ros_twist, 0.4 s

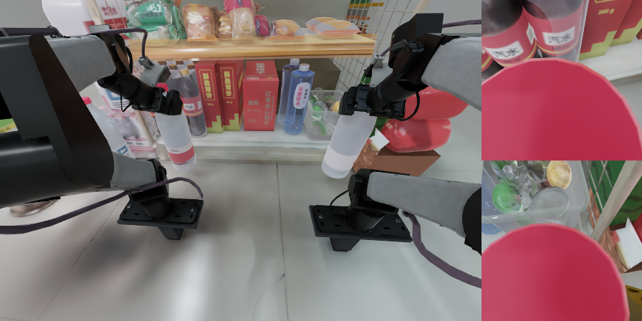R 237 -289 310, 71 -11 -70, -16 -99 0, 75. L 246 281 314, 69 -14 -71, -21 -98 -2, 75. Camera -246 1 549, 74 9 -67, 8 -100 -4

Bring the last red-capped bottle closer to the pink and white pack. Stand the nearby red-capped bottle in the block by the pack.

right_twist: {linear: {x: 0.005, y: 0.111, z: 0.000}, angular: {x: 0.01, y: 0.00, z: 0.46}}
right_gripper: {position: 0.036}
left_twist: {linear: {x: -0.009, y: 0.088, z: 0.001}, angular: {x: 0.00, y: 0.00, z: 0.35}}
left_gripper: {position: 0.034}
